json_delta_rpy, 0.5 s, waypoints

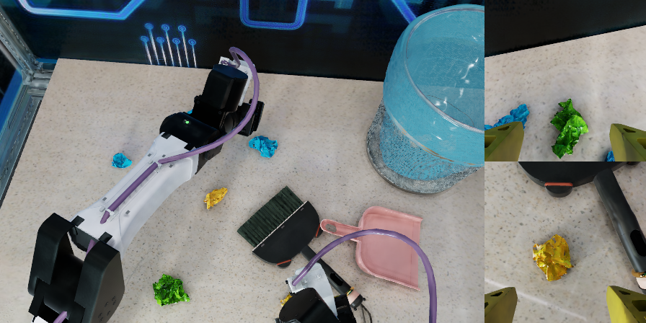R 237 -103 66, 42 13 -90, 40 -92 5, 62. L 625 53 97, 75 -17 -64, -23 -97 0, 60. Camera 167 7 759, 44 3 -90, 9 -100 1

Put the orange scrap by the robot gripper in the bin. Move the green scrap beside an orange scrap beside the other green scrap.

{"right": {"position": {"x": 22.3, "y": 20.1, "z": -50.0}, "rotation": {"roll": 3.2, "pitch": -1.7, "yaw": 6.8}, "grip": 0.68}, "left": {"position": {"x": 28.6, "y": -5.5, "z": -74.0}, "rotation": {"roll": 0.7, "pitch": 1.0, "yaw": -3.1}, "grip": 0.63}}
